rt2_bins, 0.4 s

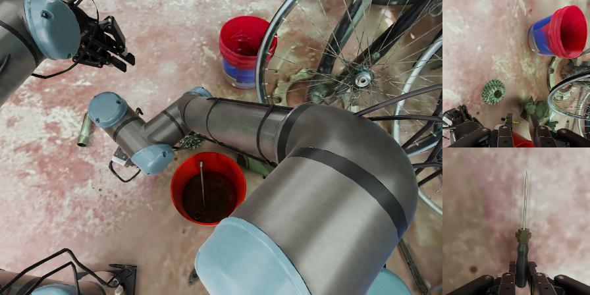R 420 190 29, 15 -8 -99, 48 88 0, 17. L 507 193 327, 3 -57 -82, 12 -81 57, 25. Camera 78 5 765, 42 -4 -91, -5 -100 2

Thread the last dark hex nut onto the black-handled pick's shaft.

0 128 128 124 128 128 128 254 128 128 128 128 128 128 182
